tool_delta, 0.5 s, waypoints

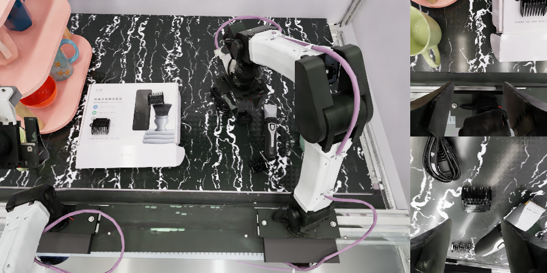R 122 662 428, -1 99 10, 89 -4 45, 65. L -391 548 230, 0 82 57, 100 0 -1, 64. Camera 724, 1 90 45, 100 -1 0

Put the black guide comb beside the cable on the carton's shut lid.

R491497554506494508501 L500500500500500500501
